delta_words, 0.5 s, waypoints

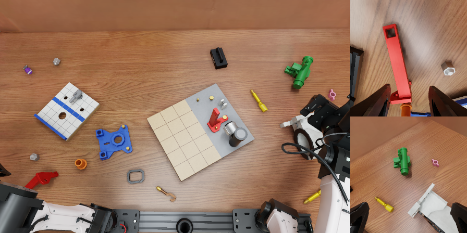R 416 628 263, 34 58 74, 83 18 -53, 94. L -508 778 87, 18 98 8, -38 -1 93, 43. Camera 888, 0 93 36, 100 0 0

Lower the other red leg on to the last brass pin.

R right 0 L right 22 down 56 near 14 tipnear 1 ccw 14 open 1
